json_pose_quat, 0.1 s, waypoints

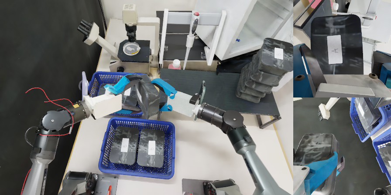R 295 8 343, 49 84 -23, -39 -3 -92, 93. L 277 73 366, 66 -69 -29, 36 -4 93, 126. Camera -81 7 915, 53 3 -85, 6 -100 0
{"right": {"position": [0.295, 0.008, 0.343], "rotation": [0.618, -0.714, 0.324, -0.059], "gripper": 0.093}, "left": {"position": [0.277, 0.073, 0.366], "rotation": [0.576, 0.704, 0.386, 0.155], "gripper": 0.126}}

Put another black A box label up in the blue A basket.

{"right": {"position": [0.301, 0.005, 0.355], "rotation": [0.630, -0.700, 0.329, -0.064], "gripper": 0.079}, "left": {"position": [0.281, 0.071, 0.366], "rotation": [0.583, 0.695, 0.396, 0.144], "gripper": 0.127}}
